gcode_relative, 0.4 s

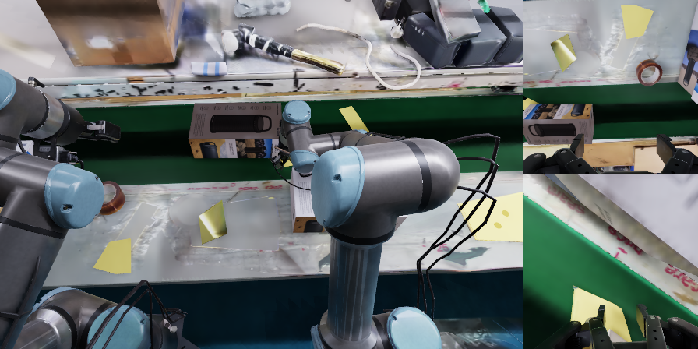R 587 -75 30, 16 4 -99, -64 77 -7, 44. L 366 378 426, 48 1 -88, 0 100 1, 88. Camera -96 10 972, 56 0 -83, 0 -100 0

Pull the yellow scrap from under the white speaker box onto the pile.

T1 G91 G1 X8.2 Y-13.1 Z-2.2 A-2.4 B2.9 C20.8 S43.3
